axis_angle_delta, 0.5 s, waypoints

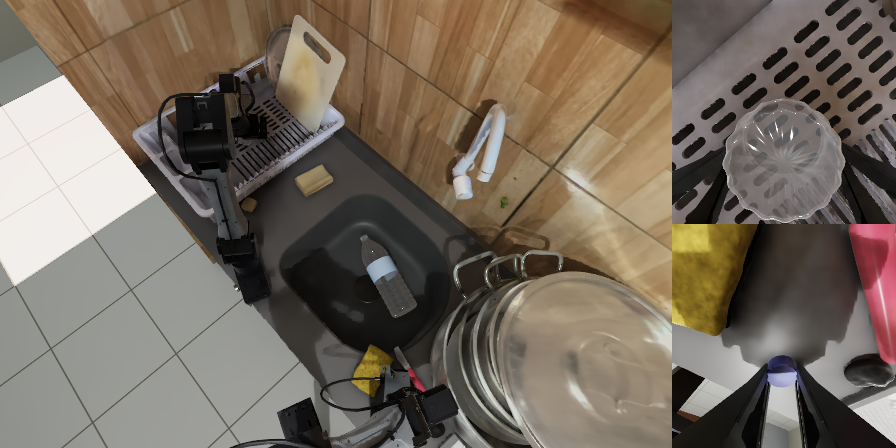R 188 -239 163, 3 -2 -100, 91 -42 3, 29. L 122 638 185, 14 38 -92, 94 -34 0, 98. Camera 76 -189 1110, 18 42 -89, 92 -39 0

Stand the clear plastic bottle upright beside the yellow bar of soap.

right position: 1.0 3.2 7.4; rotation: 0.31 -0.41 0.85 12.3; gripper: 2.2
left position: 1.5 -5.0 9.3; rotation: -0.74 -0.26 0.63 3.0; gripper: 9.8
